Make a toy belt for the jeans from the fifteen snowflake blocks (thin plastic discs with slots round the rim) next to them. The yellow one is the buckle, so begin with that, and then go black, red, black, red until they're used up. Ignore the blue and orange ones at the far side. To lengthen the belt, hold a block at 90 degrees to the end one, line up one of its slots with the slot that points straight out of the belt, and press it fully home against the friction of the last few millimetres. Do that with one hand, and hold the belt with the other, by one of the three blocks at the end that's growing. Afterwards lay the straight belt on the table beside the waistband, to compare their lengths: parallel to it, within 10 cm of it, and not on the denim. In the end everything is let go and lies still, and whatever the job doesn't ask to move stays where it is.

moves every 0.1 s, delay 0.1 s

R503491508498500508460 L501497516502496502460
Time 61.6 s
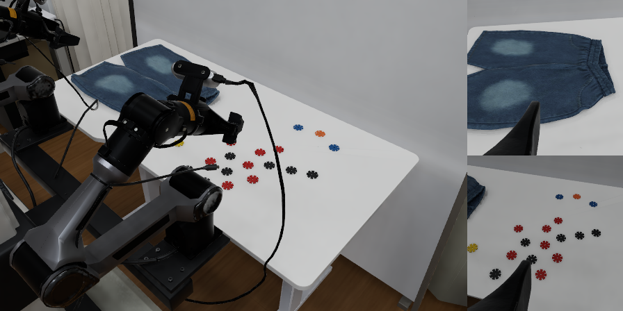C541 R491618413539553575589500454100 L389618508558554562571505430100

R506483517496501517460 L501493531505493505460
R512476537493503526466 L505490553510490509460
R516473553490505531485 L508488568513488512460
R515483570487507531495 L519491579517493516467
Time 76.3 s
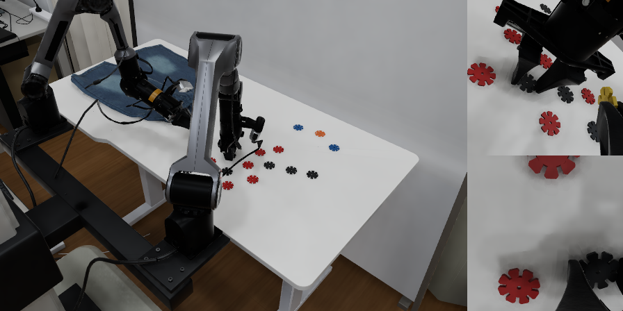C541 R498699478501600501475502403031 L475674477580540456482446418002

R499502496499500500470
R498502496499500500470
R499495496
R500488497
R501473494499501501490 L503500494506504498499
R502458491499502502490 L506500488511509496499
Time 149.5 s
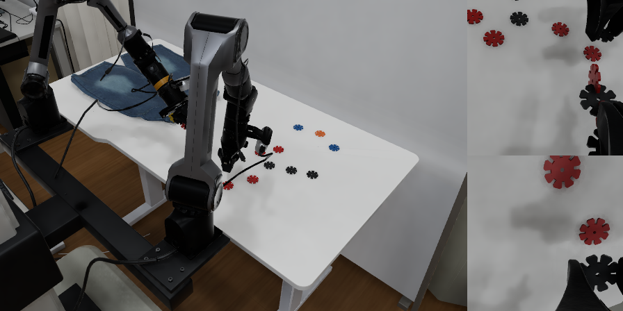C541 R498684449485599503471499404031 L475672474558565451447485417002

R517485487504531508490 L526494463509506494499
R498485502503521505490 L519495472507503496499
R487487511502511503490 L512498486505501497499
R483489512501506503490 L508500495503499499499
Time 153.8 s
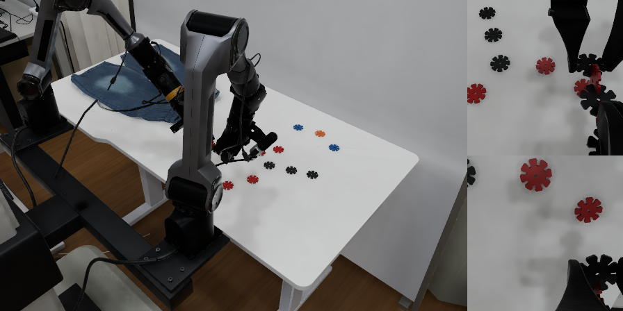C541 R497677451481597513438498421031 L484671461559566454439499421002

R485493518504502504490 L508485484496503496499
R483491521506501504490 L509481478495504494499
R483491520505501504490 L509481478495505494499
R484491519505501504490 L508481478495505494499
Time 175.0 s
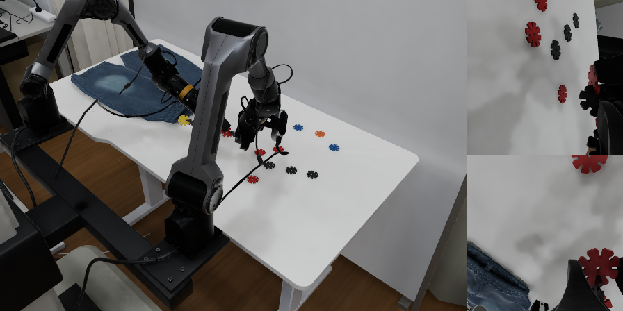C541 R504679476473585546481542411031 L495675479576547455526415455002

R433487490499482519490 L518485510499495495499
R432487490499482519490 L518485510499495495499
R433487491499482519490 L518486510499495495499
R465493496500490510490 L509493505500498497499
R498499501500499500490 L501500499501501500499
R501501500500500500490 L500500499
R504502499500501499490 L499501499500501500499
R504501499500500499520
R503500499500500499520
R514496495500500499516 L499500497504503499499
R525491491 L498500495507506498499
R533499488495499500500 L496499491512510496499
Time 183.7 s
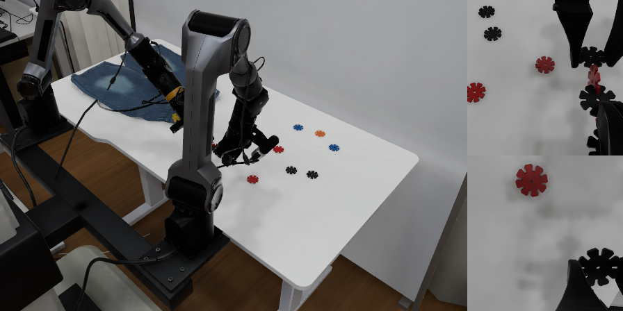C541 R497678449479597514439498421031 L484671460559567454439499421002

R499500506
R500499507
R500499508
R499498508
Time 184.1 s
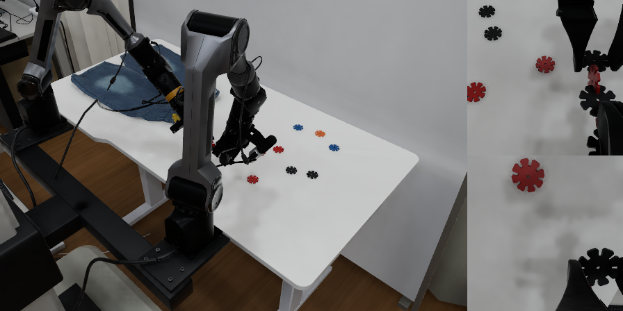C541 R495678450479597513438497421031 L484671461559567454439499421002

R499498509
R501498508
R502498508
R503498507
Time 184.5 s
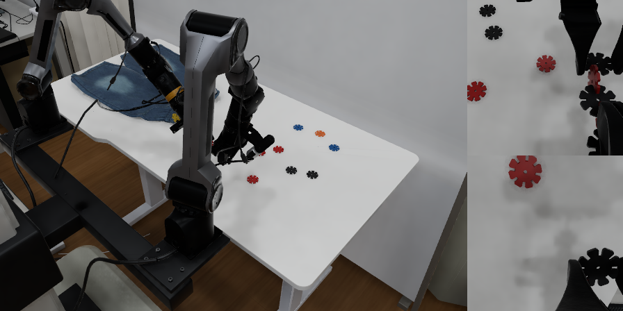C541 R494677450479597513437497422031 L484671461559567455439499421002

R503498507
R503498508
R503498508
R502499507
R502499505 L500500498
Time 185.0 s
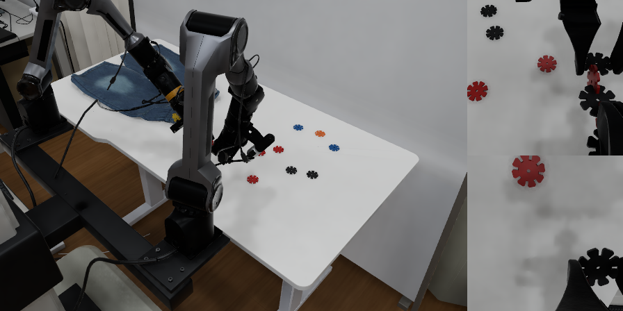C541 R495677451479597513438497421031 L484671461559567455440499420002

R501500504 L500500497
R501500503 L499500497
R501500503 L499500497
R500500502 L500500497
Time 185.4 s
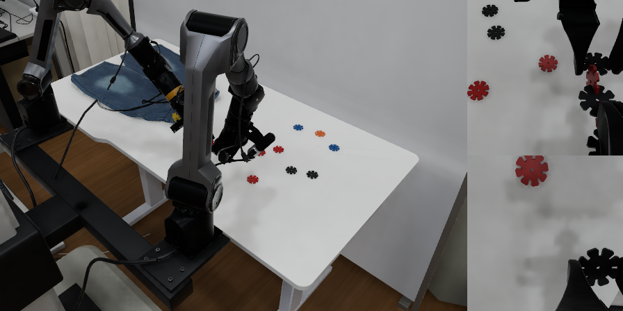C541 R495677451479597513438498421031 L484671461559567455440500420002

L500500497
L500500497
L500500497
L500499497
L500499497
L500500498
R503501498 L500500498
R506502496 L500499498
R510503493 L500500498
R512504490 L500500498
R513505489
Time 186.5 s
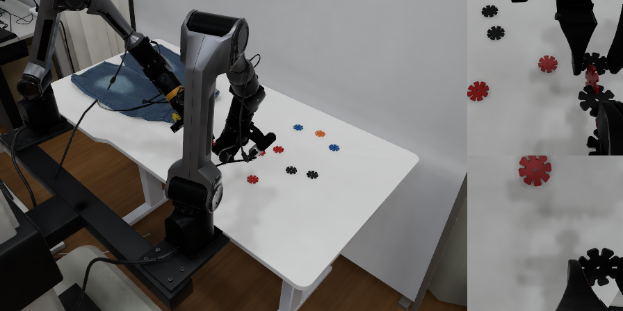C541 R496677451479597514440499420031 L484671461559567455439500420001

R512506487
R509506487 L499501503
R507506488 L498502503
R503505490 L498503503
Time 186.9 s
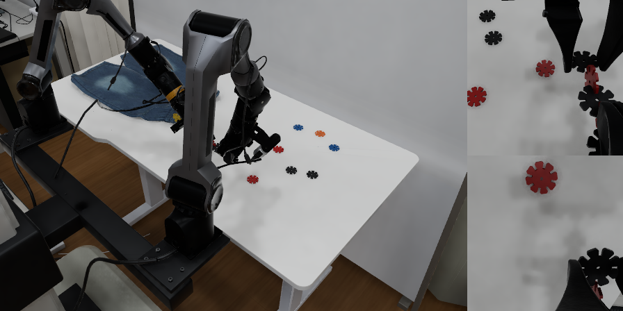C541 R498677451479597515440500420031 L485670460559566454439500421001

R500505492 L498503503
R498504492497501501490 L499503504
R497504492497501501490 L499504505
R498504492497501501490 L499503505
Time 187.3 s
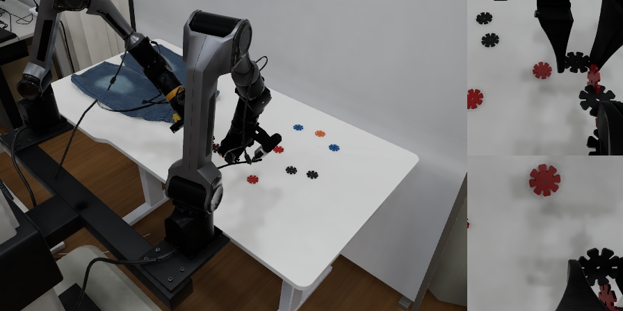C541 R499677451480597516439501420031 L484670459559566453438499422002

R500504492 L500503505
R501504491 L500502505
R501504491 L501502505
R501504491 L501502504
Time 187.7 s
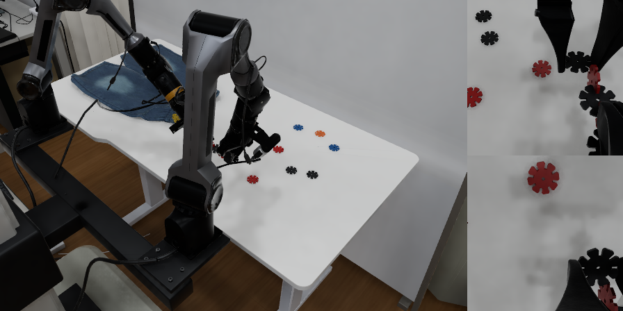C541 R498677451480597516439500421031 L484670459559566453438499421002

R500504492 L501501503
R500504493
R500503493
R500502494
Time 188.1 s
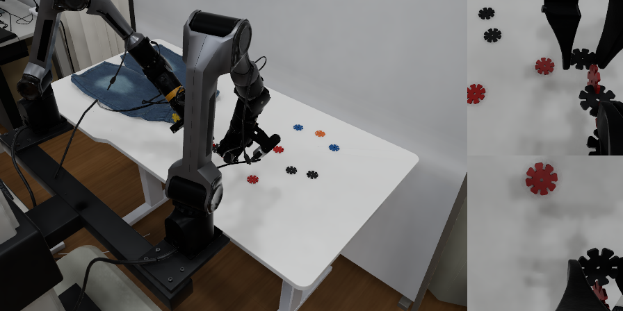C541 R498678451480597515439500421031 L484670460559567454439499421002

R500501496
hold
hold
hold
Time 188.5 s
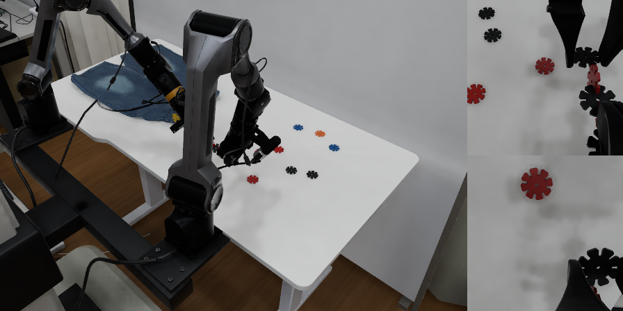C541 R498678449480597514439499421031 L484670460559567454439499421002

hold
R499499501
R498498501
R497498502
R496498503
R495497504
R495497505
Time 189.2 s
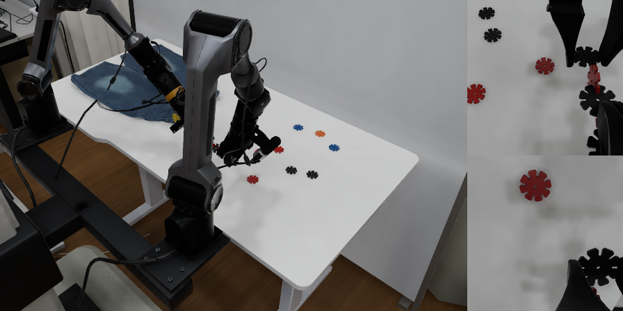C541 R498678449480597514438498422031 L484670460559567454439499421002

R494497505
R494496506
R494495507
R495495508
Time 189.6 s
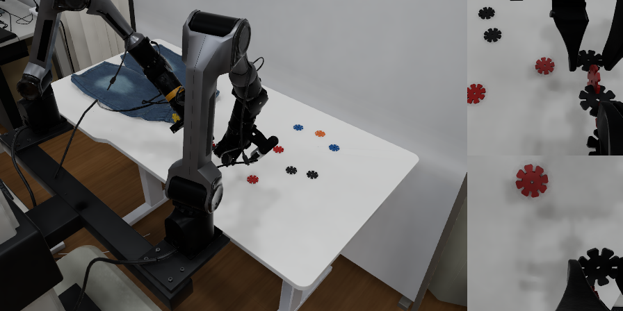C541 R497678450480597513438498422031 L484671460559567454439499421002

R496495508
R496495508
R496495508
R496495508
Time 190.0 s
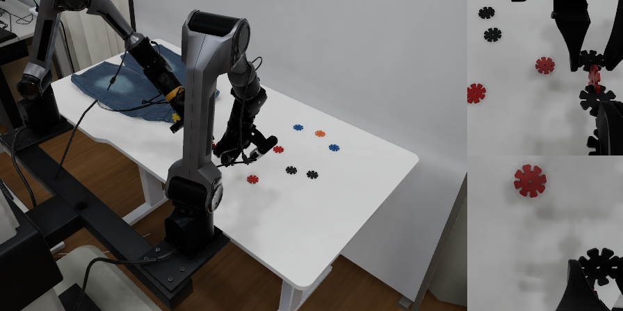C541 R497678449480597513437497422031 L484671460559567454439499421002

R497495508
R497495508
R497495507
R497496506
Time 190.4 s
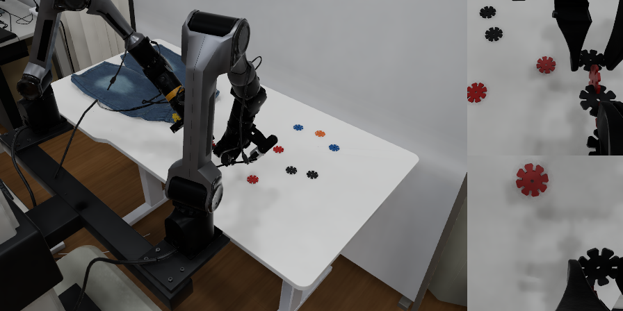C541 R497678450480597513438498421031 L484671461559567454439499421002

R497497505 L499499498
R497497504 L499499498
R500498502 L500499497
R503499499 L499499497
R506500496 L499499497
R510501494 L499499497
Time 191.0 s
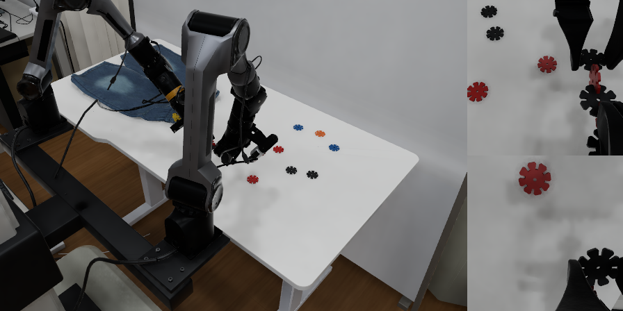C541 R497678450480597513439498421031 L484671461559567455439499421002

R511502492 L500499497
R513503490 L500499498
R510504491
R507504492
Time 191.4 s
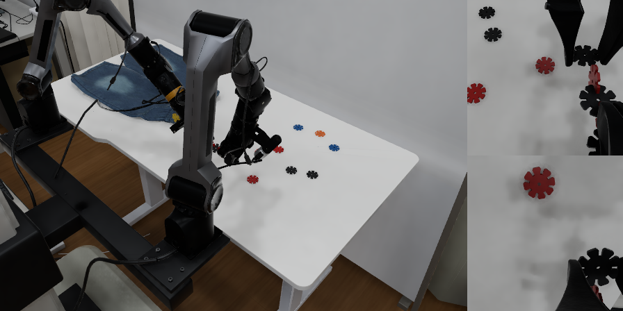C541 R499678450480597515440499420031 L484671460559567454439499421002

R503503493
R501503494
R499502495
R499502496
R500502496
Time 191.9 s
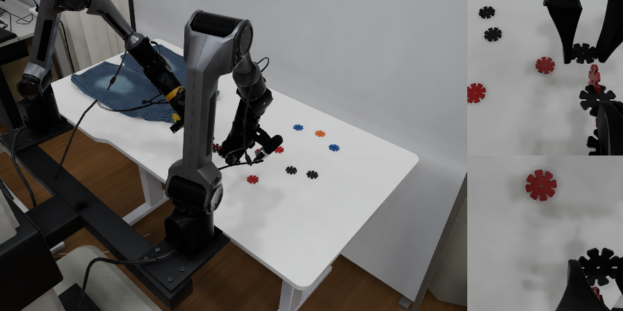C541 R499678450480597515440500420031 L484671460559567454439499421002

R501502495
R502502495
R502502495
R502502495
R502502495
R501502496
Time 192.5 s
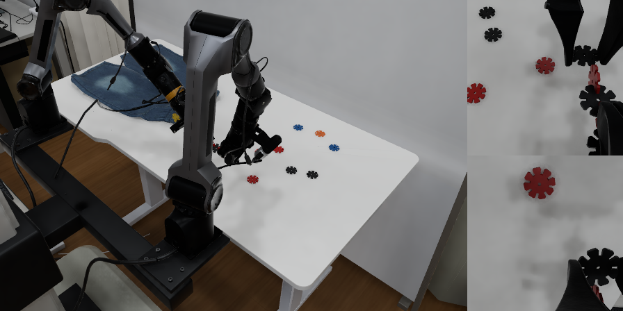C541 R499678450479597515439499420031 L484671460559567454439499421002

R501502497
R502501498
R502500499
hold
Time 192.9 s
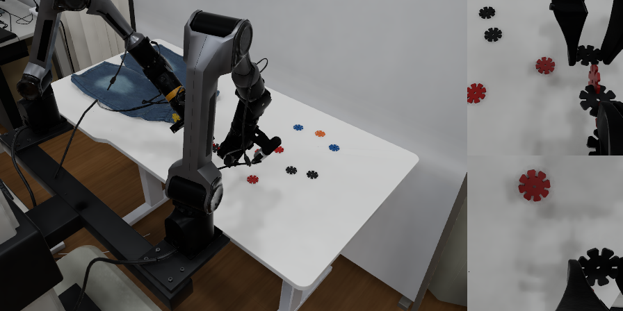C541 R499678449479597514439498421031 L484671460559567454439499421002

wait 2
R500500502
R499499502
R498499503
R497499504
R497498505
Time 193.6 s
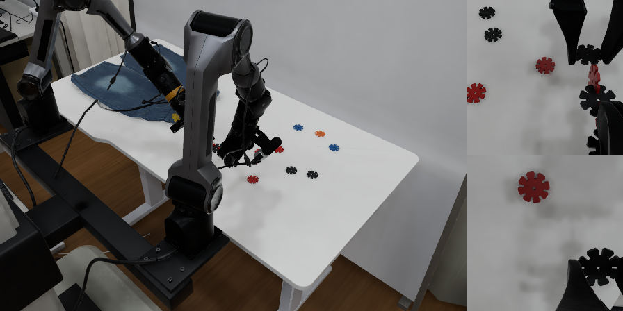C541 R499678449479597514438498422031 L484671460559567454439499421002

R497498505
R497498506
R497497506
R496497507
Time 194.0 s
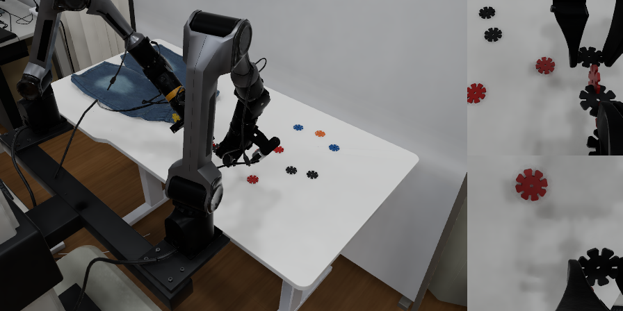C541 R498678449479597513437497422031 L484671460559567454439499421002

R496496508
R496496509
R496496510
R497496509
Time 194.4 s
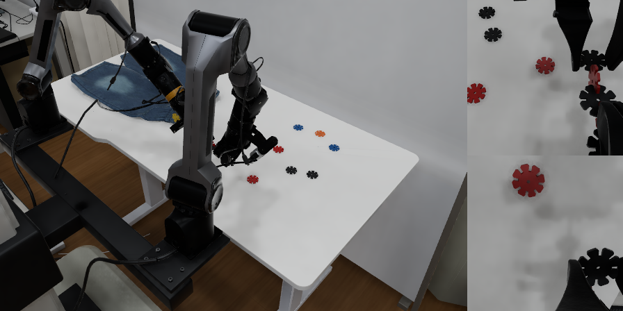C541 R497678449479597513437497422031 L484671460559567454439499421002

R497495509
R498496509
R498496509
R498496509
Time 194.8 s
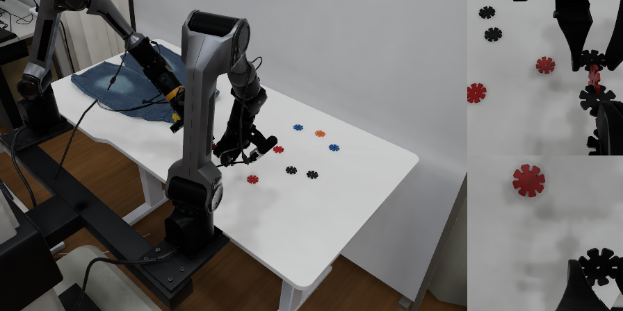C541 R497678449480597512438497422031 L484671461559567454439499421002

R498496509
R497496507
R497497506 L499500498
R497498504 L499500497
R497497504 L499501497
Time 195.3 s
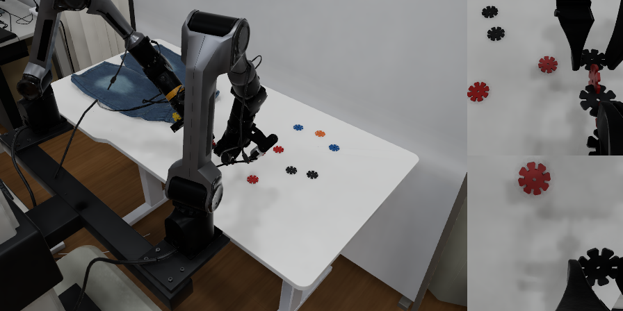C541 R497678450480597513438498421031 L484670461559567455439499420002

R500499502 L499501497
R503500499 L499501496
R506501496 L499501496
R510502494 L499501497
R511503492 L499501497
R511504489
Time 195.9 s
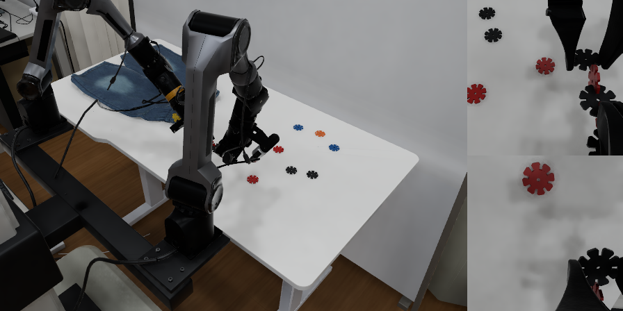C541 R498678450480597514440499420031 L484670460559567454439499421002

R507504490
R504504491
R500504493
R498503494
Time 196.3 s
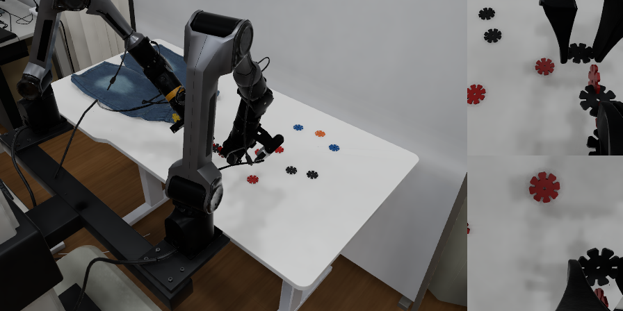C541 R500678450480597515440500420031 L484670460559567454439499421002

R496503495
R496503496498501501490
R497503495
R499503495
R500503494
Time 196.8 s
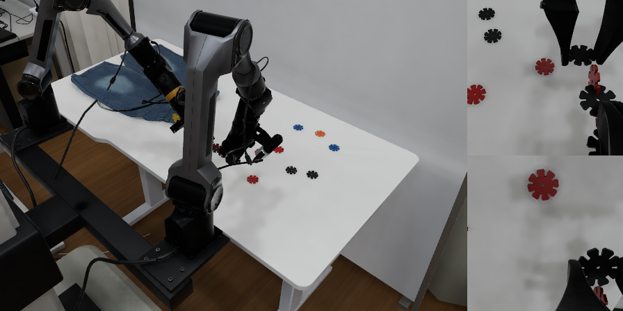C541 R500678450480597515440500420031 L484670460559567454439499421002

R500503494
R500503494
R499503495
R499502495
R499502496
R499502497
R499501498
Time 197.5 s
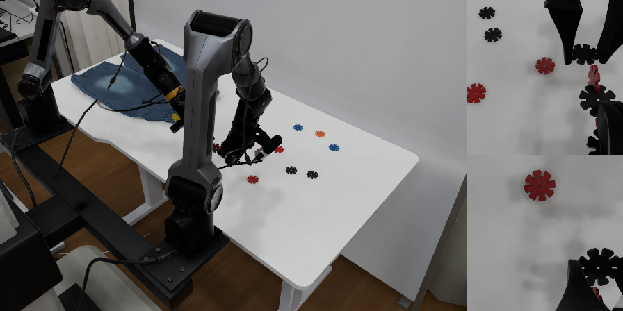C541 R499678450480597515439499421031 L484671460559567454439499421002

hold
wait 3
R499500500
R498499501
R497499502
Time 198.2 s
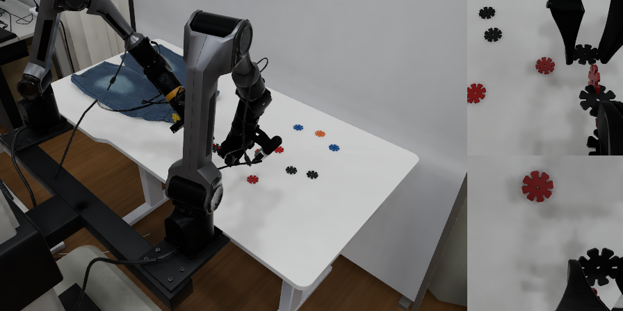C541 R499678449480597514439499421031 L484671460559567454439499421002

R496499502
R496499503
R496498503
R497498504
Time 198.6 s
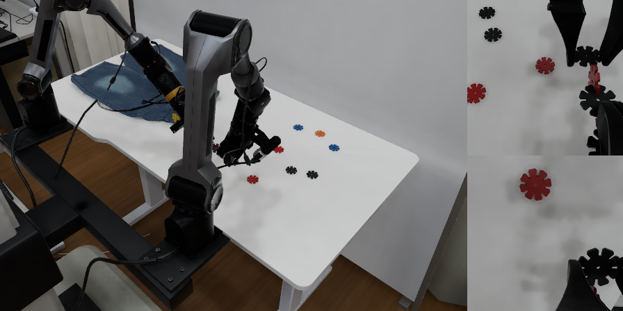C541 R498678449479597514438498422031 L484671460559567454439499421002

R497498504
R496497505
R496497506
R496496507
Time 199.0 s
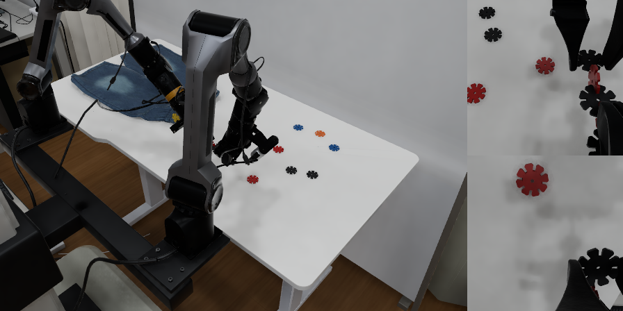C541 R497678450479597513438498422031 L484671460559567454439499421002

R496496508
R497496508 L501498500
R498496507 L502498500
R500496506 L502498500
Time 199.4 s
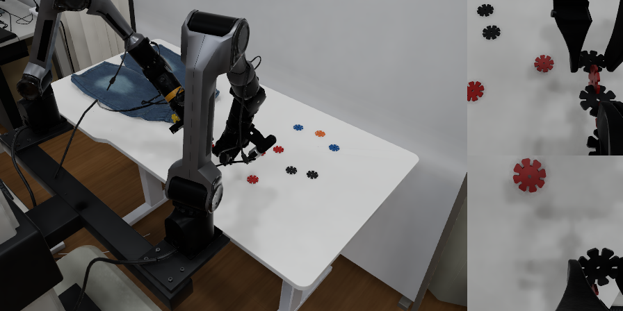C541 R496678450479597513438497422031 L484671460558567454439499421002

R501496506 L502498500
R501496506 L502498500
R501496506 L502498500
R501497505 L501498500
R501498503
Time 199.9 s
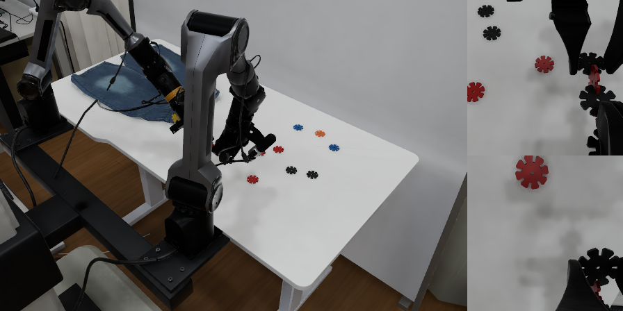C541 R496677451479597513438498421031 L484671460558567454439499421002

R500498502
R500498501
R501499501
hold
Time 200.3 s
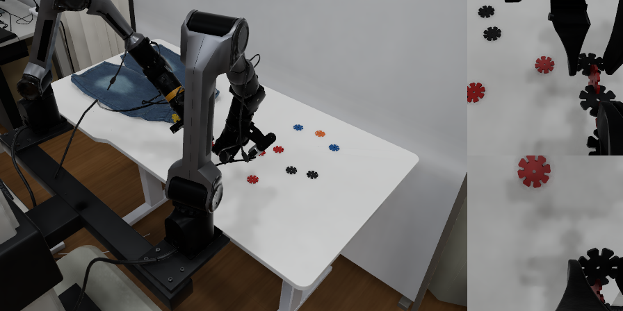C541 R496677451480597513439498421031 L484671460559567454439499421002

hold
R498499503501501501490 L501498499499500499499
R496498506 L503496498
R492496510503501502490 L505493494498501498499
R487494515504501503490 L507490490498502496499
R485492518505501504490 L508486485497504495499
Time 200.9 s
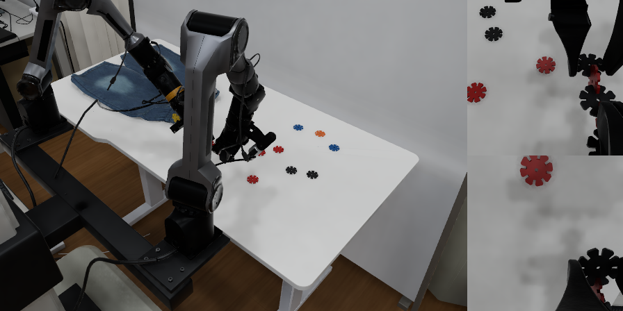C541 R496677452480597514439499421031 L484671461559567454439499420002

R484491520506501504490 L508483480496505495499
R484491518505501504490 L508484480495504495499
R484492517505501504490 L508484479496504495499
R484492516504501504490 L507484479496505495499
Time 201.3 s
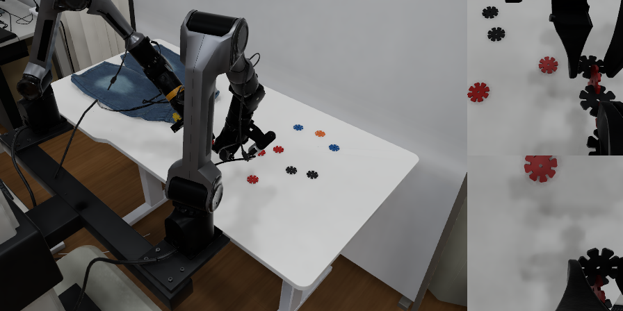C541 R496677453480597515439500421031 L485671461559567455440500420002

R484492516504501504490 L507484479496504495499
R483492516504501504490 L507484478495505495499
R483492516504501504490 L507484478495505495499
R483492516504501504490 L507484478495505495499
R483492516504501504490 L507484478495505495499
R492497505501500503490 L503492487497503498499
R500502494498500501490 L498500496499501500499
R500502494 L498500496
R500501494498500500490 L498501496499501500499
R500501494 L498501496499501501519
R499502494 L498501496499501501519
R499502495 L498501496499501501512
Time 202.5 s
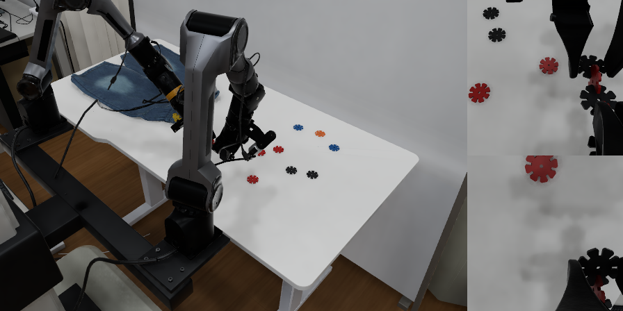C541 R496677453480597515439500421031 L485670461560566455440500420013

R499502496 L498501496
R499502495 L497501497
R500502495 L497501497
R499502496 L498501497
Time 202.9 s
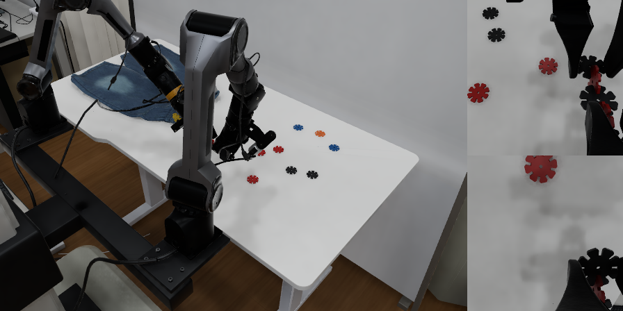C541 R496677453480597515439500421031 L485670461559566454440499420019

R499502496 L500500496
R499502497 L503498495
R499501497 L508498493501500501500
L512500492
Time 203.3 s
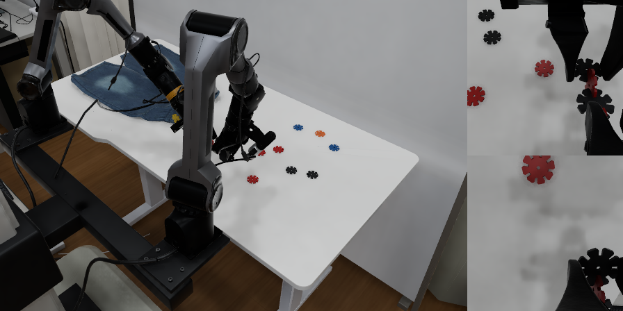C541 R496677452480597515439499421031 L485669459559566453439498421019

L513505492503499502500
L513509494503499503500
L511512497503499503500
L509512498503498502500
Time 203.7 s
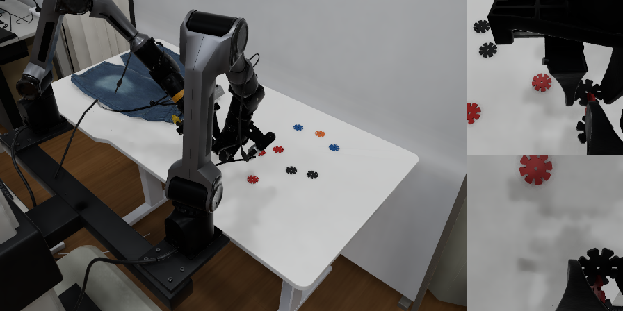C541 R495677452480597514439499421031 L489669455558566453438498422019

L506512500503498501500
L505511501
L505509503
L505508503
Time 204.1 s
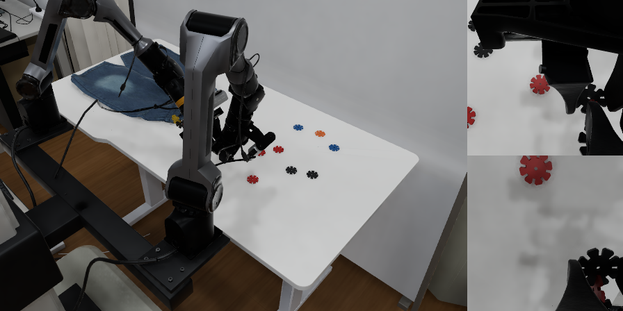C541 R495677452480597514439499421031 L491672454557568453437498422019

L504506504
L503505504
L502505505
L502505505
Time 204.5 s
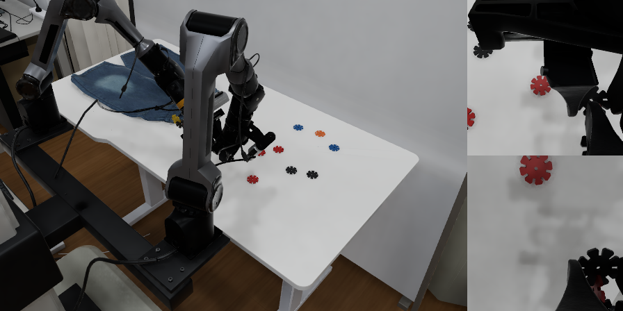C541 R495677452480597514439499421031 L491672453557568453438498422019

L502504505
L502503504
L501502502
hold
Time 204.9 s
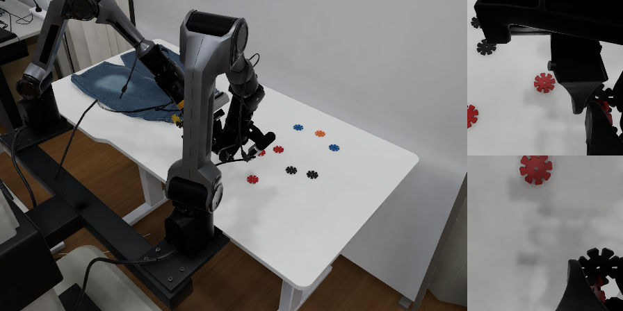C541 R495677452480597514439499421031 L492673454557568455439499421019

hold
hold
hold
L500500500500500500481
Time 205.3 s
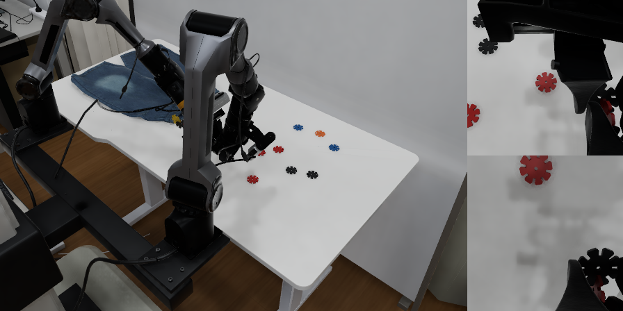C541 R495677452480597514439499421031 L492673455558568455439500421019

L500500500499500500481
L500500500500500500493
hold
hold
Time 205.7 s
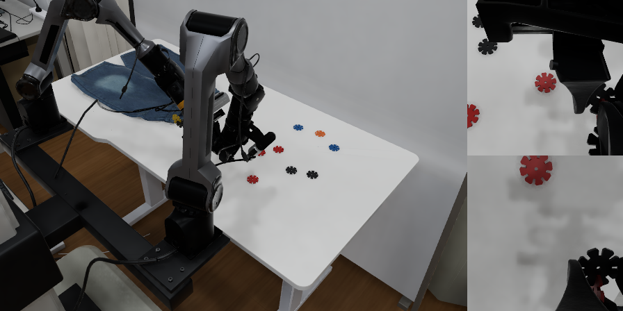C541 R495677452480597514439499421031 L492673454558568455439500421001

hold
R500500500500500500520
R500500500500500500520
R500500500500500500516 L499501504495497503499
L498502508491493505499
R512493492 L497502513485488507499
